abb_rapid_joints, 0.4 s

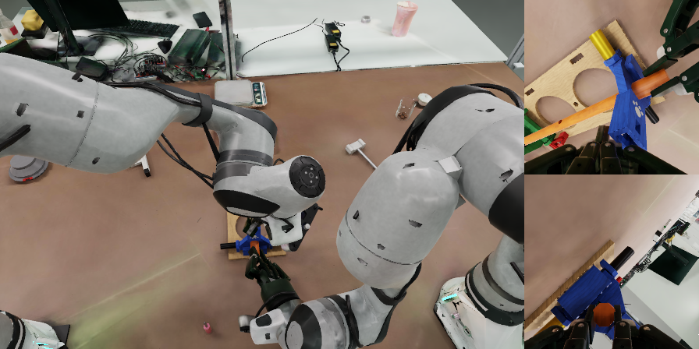R joints 75 33 21 -134 -100 98 30, 165 -19 65, 91 29 -28, 0 70 71, 22. L joints -59 26 -19 -108 37 117 25, 235 -16 126, 35 26 -90, -81 57 -15, 1. Camera -202 3 857, 62 -6 -79, -10 -99 0
T_ROB_R: MoveAbsJ [75.3,32.9,21.3,-133.6,-99.9,97.8,30.3], vmax, fine, tool0;
T_ROB_R: g_MoveTo 22.2;
T_ROB_L: MoveAbsJ [-59.4,25.9,-18.7,-108.0,37.1,116.6,25.3], vmax, fine, tool0;
T_ROB_L: g_MoveTo 0.6;

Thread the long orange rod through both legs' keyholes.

T_ROB_R: MoveAbsJ [75.4,32.9,20.9,-133.6,-99.9,97.4,30.3], vmax, fine, tool0;
T_ROB_R: g_MoveTo 0.0;
T_ROB_L: MoveAbsJ [-59.5,25.9,-18.6,-107.9,37.1,116.6,25.3], vmax, fine, tool0;
T_ROB_L: g_MoveTo 0.0;
